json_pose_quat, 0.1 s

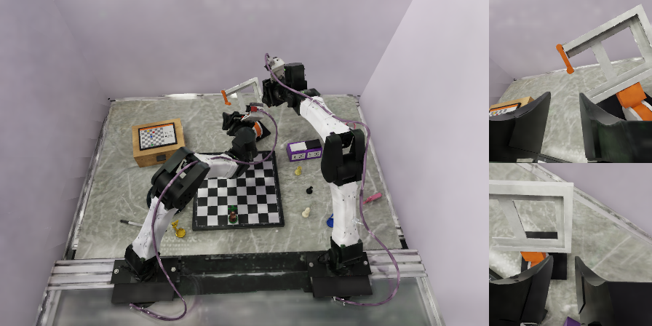R 592 -111 175, 72 47 -51, 55 -84 0, 31. L 497 29 183, 97 23 8, 25 -88 -41, 40. Camera -173 22 953, 52 -4 -86, -4 -100 2
{"right": {"position": [0.592, -0.111, 0.175], "rotation": [0.142, -0.834, -0.247, -0.472], "gripper": 0.031}, "left": {"position": [0.497, 0.029, 0.183], "rotation": [0.237, -0.674, 0.063, -0.697], "gripper": 0.040}}

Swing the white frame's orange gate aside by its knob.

{"right": {"position": [0.599, -0.105, 0.170], "rotation": [0.147, -0.834, -0.246, -0.471], "gripper": 0.030}, "left": {"position": [0.508, 0.030, 0.185], "rotation": [0.235, -0.676, 0.069, -0.695]}}
